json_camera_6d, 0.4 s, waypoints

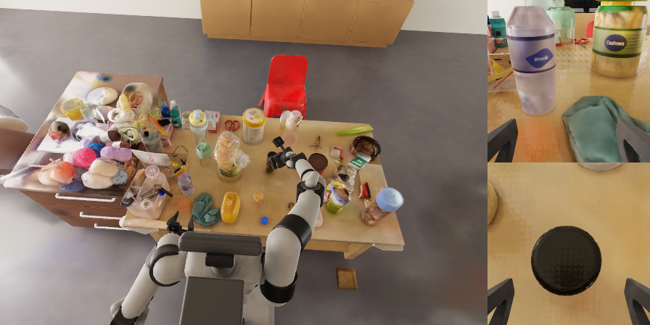R 169 -23 1350, -38 -2 92, 83 -46 33, 83. L -279 251 1238, 22 -81 54, 97 20 -11, 72. Camera 1263, 2 -56 -83
{"right": {"position": [0.169, -0.023, 1.350], "rotation": [-0.416, -0.890, -0.188, 0.826, -0.456, 0.332], "gripper": 0.083}, "left": {"position": [-0.279, 0.251, 1.238], "rotation": [0.018, -0.552, -0.834, 0.974, 0.197, -0.109], "gripper": 0.072}}

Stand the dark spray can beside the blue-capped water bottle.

{"right": {"position": [0.162, -0.024, 1.363], "rotation": [-0.418, -0.889, -0.189, 0.824, -0.458, 0.334], "gripper": 0.082}, "left": {"position": [-0.279, 0.251, 1.238], "rotation": [0.018, -0.552, -0.834, 0.974, 0.196, -0.109], "gripper": 0.072}}
